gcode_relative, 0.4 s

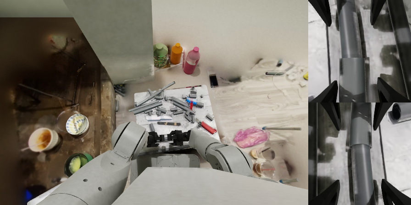R 287 -34 23, -3 63 -78, 100 6 1, 56. L 276 59 26, 1 -53 -85, -100 -4 1, 51. Base. Camera 166 59 1155, 34 2 -94, 1 -100 -2

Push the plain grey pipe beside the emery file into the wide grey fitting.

T1 G91 G1 X0.0 Y0.0 Z-0.6 A0.0 B0.0 C0.0 S56.7
T2 G91 G1 X2.3 Y1.3 Z-0.7 A0.1 B-0.1 C0.2 S52.2
